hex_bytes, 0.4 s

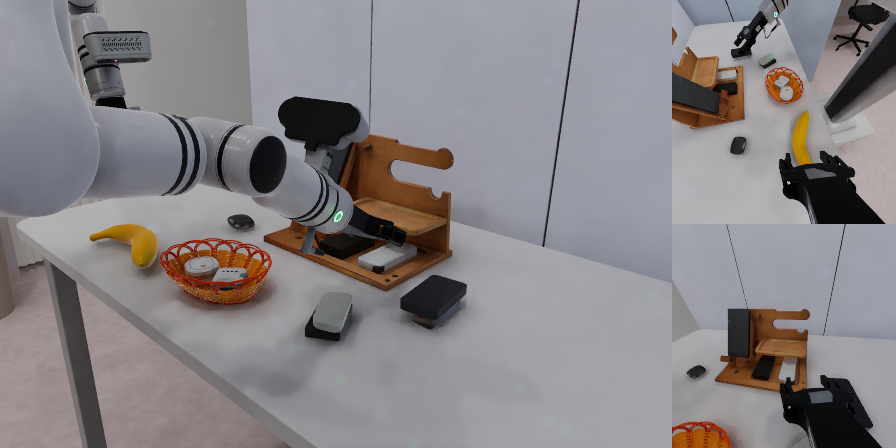R 53 277 692, 42 53 74, 86 1 -50, 61. L -347 253 892, 26 91 -33, -79 0 -61, 61. Camera 371, 0 35 94, 100 0 0

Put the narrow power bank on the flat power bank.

7F87F28F5696A56880020800800800800800800004
